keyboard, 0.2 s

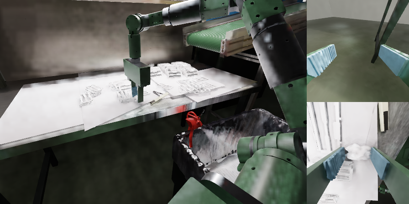R -68 302 564, 0 100 0, 52 0 -85, 50. L -561 633 -43, -65 35 68, 72 -3 70, 86. Base. Head -44 30. Camera 329, 0 50 86, 100 0 0

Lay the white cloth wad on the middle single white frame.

R> r1 x19
